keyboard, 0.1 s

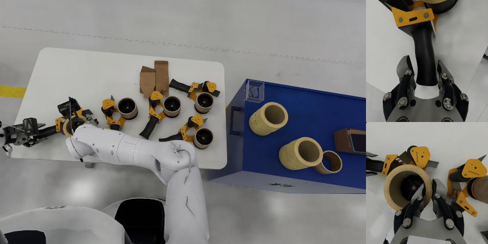R -347 840 292, -35 76 55, 85 2 52, 15. L -544 897 254, 56 76 34, 23 25 -94, 54. Camera 934, 7 94 34, 100 -8 0

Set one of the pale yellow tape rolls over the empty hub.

R> r2 z17 L> x41
